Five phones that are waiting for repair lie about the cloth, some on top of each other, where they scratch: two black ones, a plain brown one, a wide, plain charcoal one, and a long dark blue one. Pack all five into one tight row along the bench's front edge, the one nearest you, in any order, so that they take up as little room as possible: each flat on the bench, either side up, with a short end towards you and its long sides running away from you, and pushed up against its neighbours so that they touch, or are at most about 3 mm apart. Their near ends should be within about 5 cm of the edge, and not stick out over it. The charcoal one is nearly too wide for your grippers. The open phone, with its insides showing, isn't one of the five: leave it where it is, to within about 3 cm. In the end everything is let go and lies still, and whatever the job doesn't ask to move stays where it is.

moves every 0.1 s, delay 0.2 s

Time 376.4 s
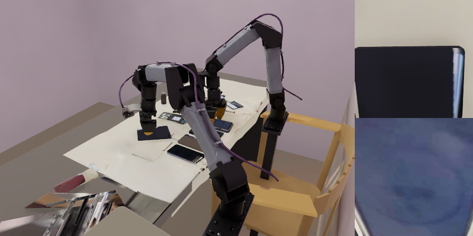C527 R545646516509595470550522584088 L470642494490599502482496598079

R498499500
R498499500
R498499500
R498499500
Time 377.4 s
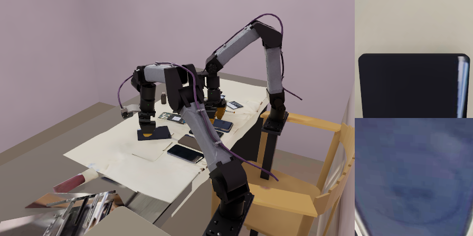C527 R545646516509595470550522584088 L469643493490599500481498598092

R498499500 L498506502
R498499500 L497506502
L498506500
L498506500500500500500
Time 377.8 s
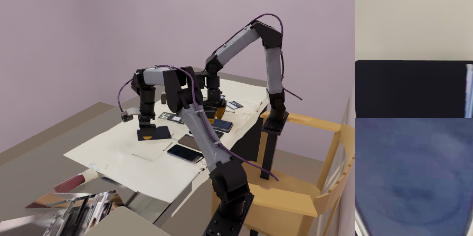C527 R545646516509595470550522584088 L469647493491600498481500598092

L498506500
L498505500
L498505501
L498504501
L498504501
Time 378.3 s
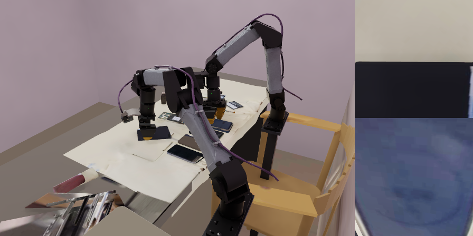C527 R545646516509595470550522584088 L469647493491600498481501598092

L498503501
L498502501
L498501501
hold
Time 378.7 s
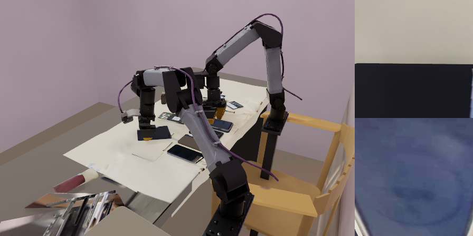C527 R545646516509595470550522584088 L469648493491600498481501598092

hold
hold
hold
hold
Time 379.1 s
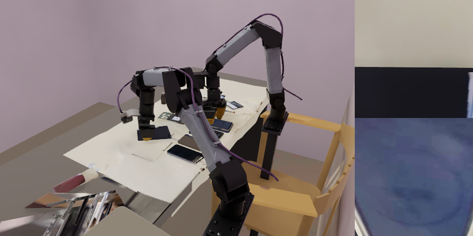C527 R545646516509595470550522584088 L469648493491600498481500598092

hold
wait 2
L501500500500500499471
L501500500499500499471
L501500500500500499479
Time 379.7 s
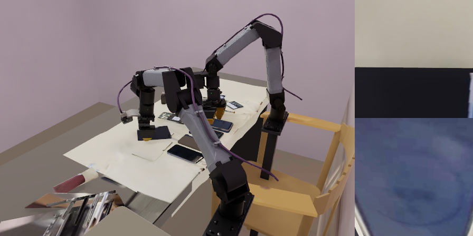C527 R544646516508595470550522584088 L469648493491600498481500598089

L501500500500500499479
L501500500500500499479
hold
hold
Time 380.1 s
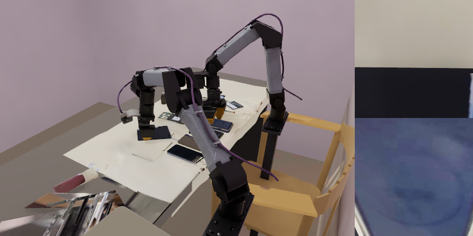C527 R544646516508595470550522584088 L469648493491600498481500598085

L501496500
L501492499
L501476499502500501490
L501460499504500502490
L501461499504500503490
L501463501504500503490
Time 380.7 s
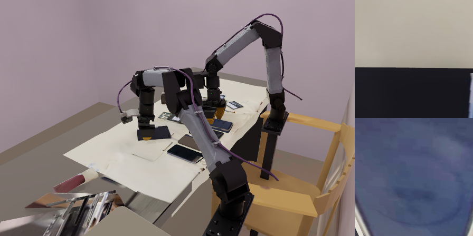C527 R544646516508595470550522584088 L469648493491600498481501598085

L500465502505500503490
L499465503505500503490
L498465503506500504490
L498466504506501504490
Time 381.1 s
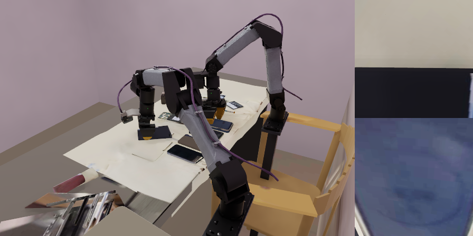C527 R544646516508595470550522584088 L469647492492600496481502598085

L499468503506500503490
L499474502505500503490
L500483501503500502490
L501495500
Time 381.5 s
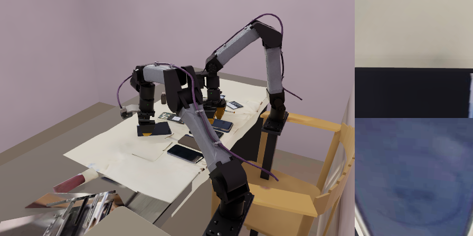C527 R544646516508595470550522584088 L469641493490600500481498598085

L501505499
L502509499
L501508499
L501508499
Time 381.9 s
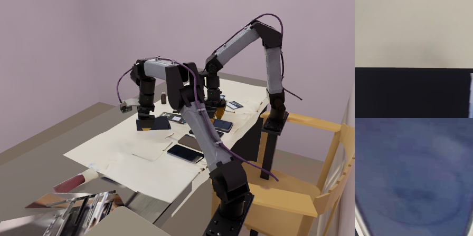C527 R544646516508595470550522584088 L469637494488599503481495598085

L501507499
L501507499
L500506500
L499503502
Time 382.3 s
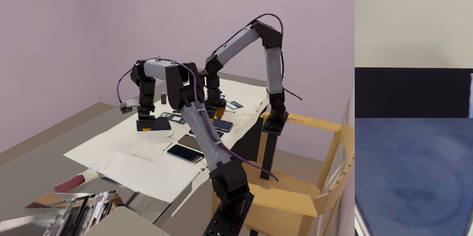C527 R544646516508595470550522584088 L469637493489599502481496598085

L499502502
L499502502
L498502502
L499502502
L499502502
L499502502
L498502502
L498502502
L499501502
L499500501
hold
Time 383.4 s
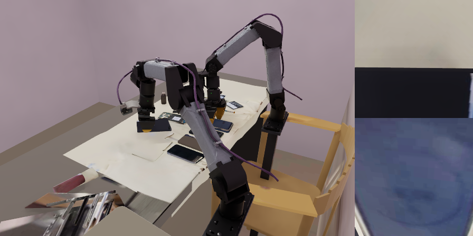C527 R544646516508595470550522584087 L469638493489599501481497598085

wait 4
L504500491500508501490
L507500482500516501490
L513497468500521502490
L512481465504523504490
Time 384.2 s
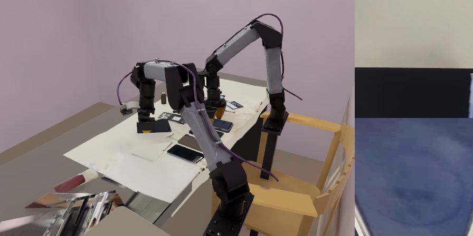C527 R544646516508595470550522584087 L470641492490599500483499599085

L505470476509520506490
L504470479511520507490
L507478475509522506490
L510486474506520504490
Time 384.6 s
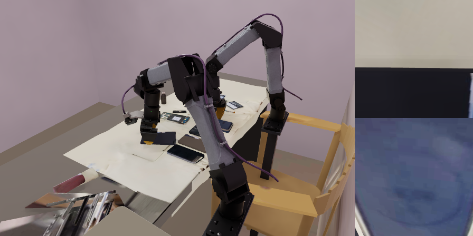C527 R544646516508595470550522584087 L475643478491600498502503600085

L511487471505520504490
L511486471506521504490
L512486474506520504490
L513486472506521504490
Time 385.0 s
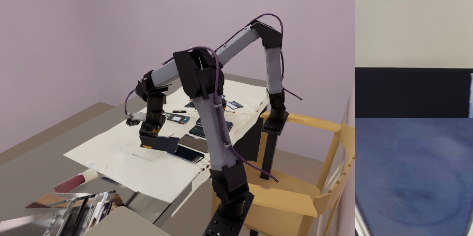C527 R544646516508595470550522584087 L478642468488599501520502598085

L513488471506522504490
L513491473506520504490
L513495473505521503490
L512498477505521503490
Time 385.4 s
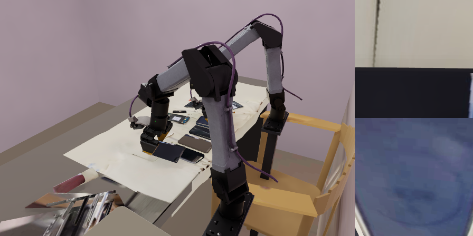C527 R544646516508595470550522584087 L483641456487599504537501593085

L512500479504520503490
L509503485502517501490
L507505492502514500490
L505507496502511499490
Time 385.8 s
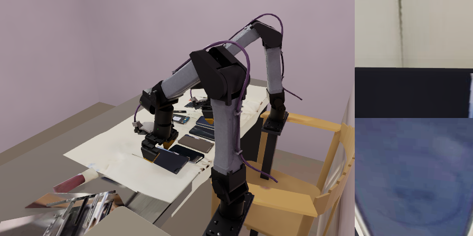C527 R544646516508595470550522584087 L486642447486599506552502585085

L506508495501509498490
L506508496501506497490
L506510497500504496490
L507512498499503496490
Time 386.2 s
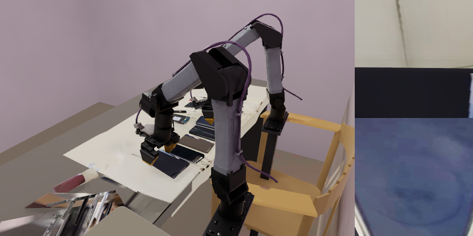C527 R544646516508595470550522584087 L486644446487599506560503580085

L507514497499502495490
L507512498499502496490
L506508499500502497490
L505505500501502497490
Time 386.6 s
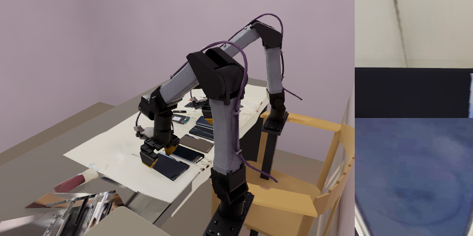C527 R544646516508595470550522584087 L486647445489599504561504579085

L505504500501502498490
L505504500501502498490
L505504499
L505504499
L505503499
L505503498
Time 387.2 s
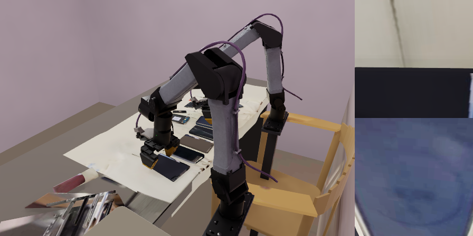C527 R544646516508595470550522584087 L486648445490599504562503578085

L504503498
L503502497
L502501498
L502501498
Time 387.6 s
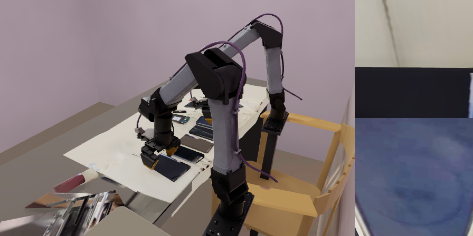C527 R544646516508595470550522584087 L487648446491599505563502578085

L502501498
L502501497
L502501498
L502501498
L502501497
L501501497
L501501497
L502501498
L502500497500500498514
L503499497501500497508
L507497493503501492507
L508492493505502489500
